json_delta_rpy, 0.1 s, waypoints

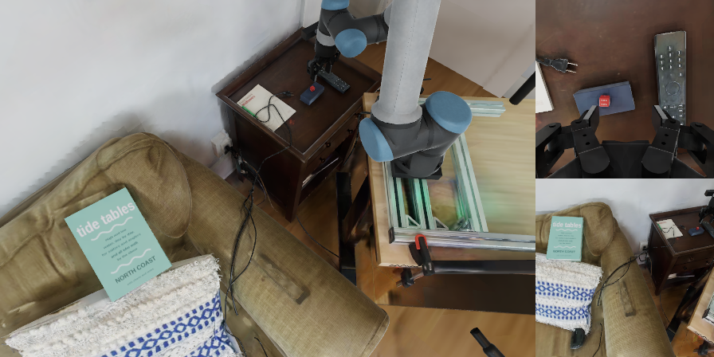R 276 -346 247, 0 0 -100, -75 -66 0, 60. Camera 412 562 1165, 3 -46 -89, -100 -7 0

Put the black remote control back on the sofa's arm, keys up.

{"arm": {"position": {"x": -45.1, "y": -43.7, "z": 40.8}, "rotation": {"roll": 0.0, "pitch": 0.0, "yaw": 2.8}, "grip": 0.85}}
